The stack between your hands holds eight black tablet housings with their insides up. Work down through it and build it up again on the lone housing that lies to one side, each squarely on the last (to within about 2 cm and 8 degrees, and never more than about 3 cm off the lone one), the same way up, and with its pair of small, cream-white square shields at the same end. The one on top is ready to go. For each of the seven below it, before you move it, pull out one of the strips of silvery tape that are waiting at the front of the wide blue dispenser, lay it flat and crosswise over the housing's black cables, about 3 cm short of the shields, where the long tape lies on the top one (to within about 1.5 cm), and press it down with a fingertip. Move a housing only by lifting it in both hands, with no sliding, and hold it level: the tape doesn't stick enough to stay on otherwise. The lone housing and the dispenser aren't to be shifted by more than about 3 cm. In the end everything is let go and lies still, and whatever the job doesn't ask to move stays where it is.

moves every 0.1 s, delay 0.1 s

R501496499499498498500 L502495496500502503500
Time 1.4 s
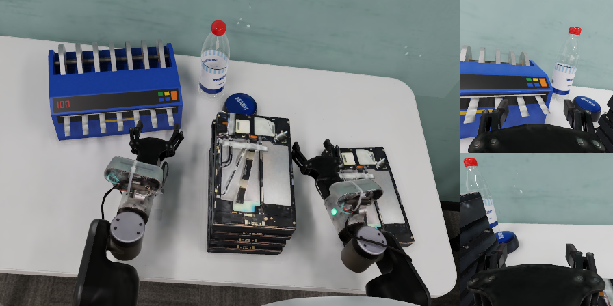C558 R570710392474510596404490475070e614693253 L489705393515508599403518513070e475687248

R502492497498497497500 L504490492500505505500
R506480494496493494500 L508477483501510510500
R507473492493490491500 L510468476501514515500
R511462491493488488500 L513458469502519520460
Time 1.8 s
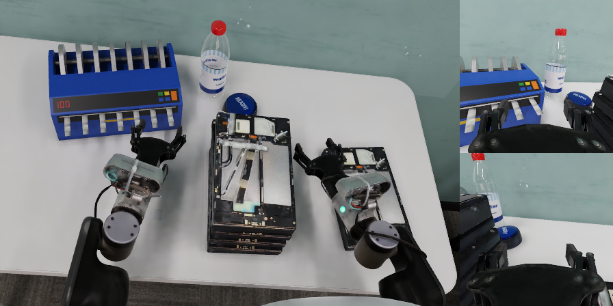C558 R571707390468519593405495468070e620692253 L491699388524511596403507523070e469685245

R510456489492485487500 L515452465502522523460
R511456489492485486500 L514454466502522524460
R509460490493485486500 L514457468502521523461
R502471488493485486500 L512472475502521522473
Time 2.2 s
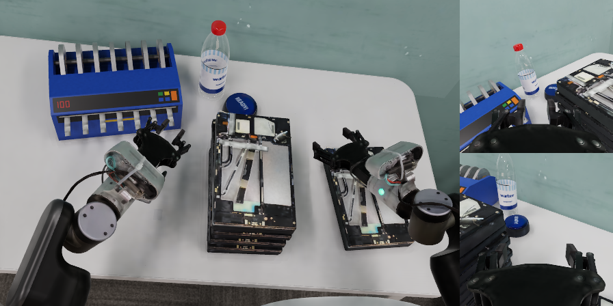C558 R575693384454539580415507448070e636687261 L497682375548522585418477552019e450674241

R499480487492485486500 L510482481503521522490
R492491484491485486500 L507496490502521523500
R490496485492485485500 L506504495502521523500
R487500483491484485500 L504509497502521523500
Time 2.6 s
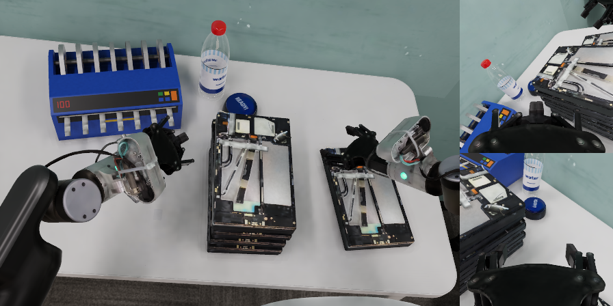C558 R574688377449559562431515429070e648677275 L502677367562540568450454573000e436662247

R489500484490484485500 L505510497502522524500
R490500485490484485500e517459542 L505509498502523525500
R491500486491484485500 L505509499502523524500
R491501485491484484500 L504508499502523524500
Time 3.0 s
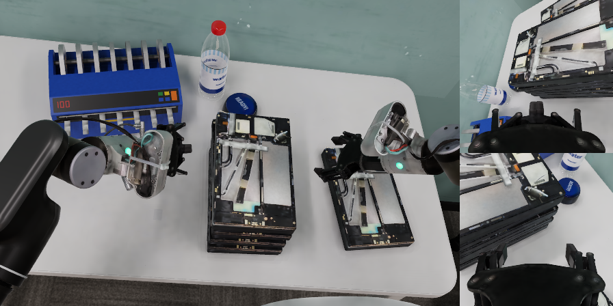C558 R569690369451578539454515413070e655662291 L504683365563563546496443582000e432655261

R491501485491485484500 L506508499502523524500
R490501485491485485500 L507507499503523524500
R491501485491484485500 L507508498502523523500e507480539
R491502486491485486500 L507508498502522522500e506477537
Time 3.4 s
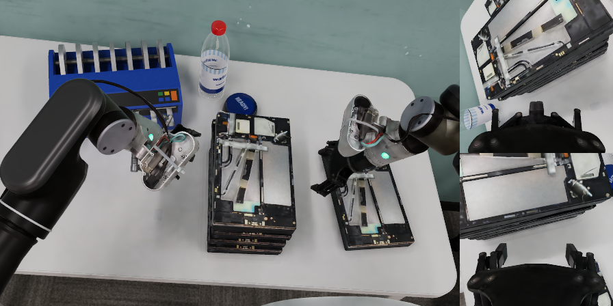C558 R565691360465593513481507402070e652644308 L506688363547585525549451572000e435651279

R491503489492487487500 L504509498502521523500
R491506492495491490500 L508511498501517518500
R492508495497494493500e486478516 L508513499501513514500
R493511497498497497500e491485510 L507514499501508509500
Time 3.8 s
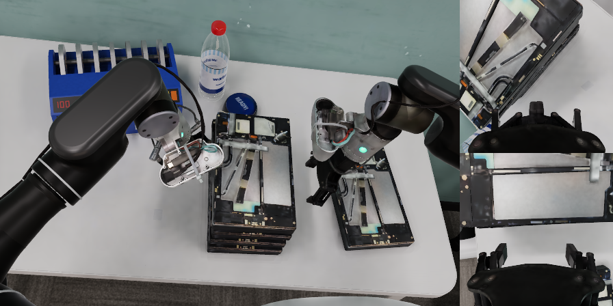C558 R561693355477597502495501400070e646635317 L508692362529594518574466558000e438644290

R496510502 L507513499500504505500
R497508500 L506510499e499486507
R497506499 L504507500e496482506
R498503499e498494502 L498503502
